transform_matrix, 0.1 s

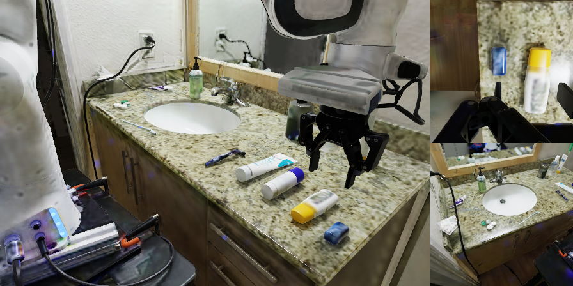R 355 -445 110, -2 -2 -100, 13 99 -2, 65. Camera -98 -579 373, 66 61 -43, 68 -73 2
matrix: -0.991 0.134 -0.017 0.355 0.134 0.991 -0.021 -0.445 0.015 -0.023 -1.000 0.110; gripper: 0.065

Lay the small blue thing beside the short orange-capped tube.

matrix: -0.991 0.137 -0.006 0.349 0.136 0.991 0.003 -0.394 0.006 0.002 -1.000 0.159; gripper: 0.087
